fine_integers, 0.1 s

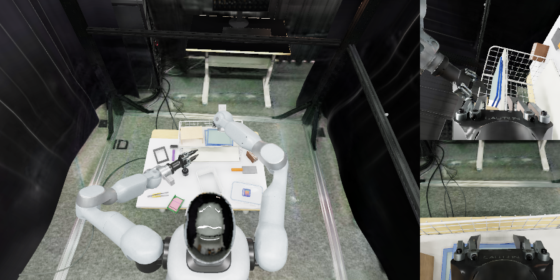R 777 -64 227, 52 -1 -85, -2 -100 0, 59. L 582 77 219, 62 -78 -5, -21 -10 -97, 38. Camera -140 5 1406, 57 0 -82, 1 -100 1
77679,-6374,22714,30182,-299,8497,5869,58207,7686,21892,-8997,18800,-19247,3755

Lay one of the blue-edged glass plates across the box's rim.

77669,-6367,22715,30184,-292,8498,5896,58714,6934,21580,-7691,18764,-19108,3624
